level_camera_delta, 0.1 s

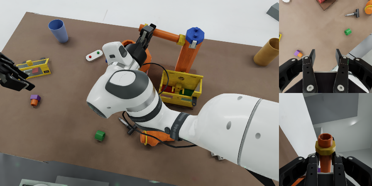R 46 454 481, 44 5 90, 19 -98 -4, 27. L -333 461 275, 25 97 7, 63 -11 -77, 50. Camera 763, 1 89 46, 100 -1 0

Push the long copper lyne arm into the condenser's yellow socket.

R509502497500500500473 L500500500
